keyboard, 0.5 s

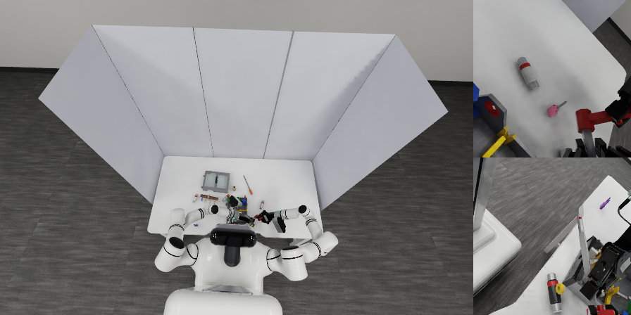R 166 1391 348, -70 71 7, -45 -52 72, 15. L 119 1423 346, 76 65 -2, 48 -58 -66, 18. Camera 1504, 1 87 50, 100 -1 0

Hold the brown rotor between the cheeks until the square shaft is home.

R> a1 x13 L> a23 r20 x1
